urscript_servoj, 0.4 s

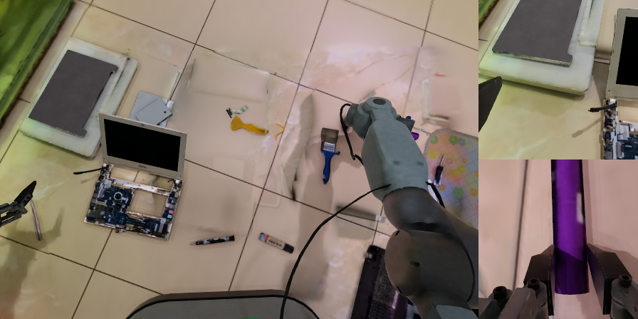R joints -25 77 32 17 84 22 36, 549 -533 23, 20 -54 -82, -90 22 -37, 25. L joints 107 -56 -56 -101 -32 12 22, 356 461 236, 81 -11 -58, -13 -99 0, 101. Camera 301 -3 793, 17 -7 -98, -2 -100 7
servoj([-0.4314, 1.3419, 0.5539, 0.2908, 1.4665, 0.3834, 0.6226]) # right
rq_move(192) # right
servoj([1.8688, -0.9729, -0.9738, -1.7615, -0.5516, 0.2127, 0.3815]) # left
rq_move(0) # left

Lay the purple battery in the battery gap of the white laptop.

servoj([-0.4799, 1.3405, 0.5472, 0.4103, 1.4559, 0.3794, 0.7036]) # right
rq_move(255) # right
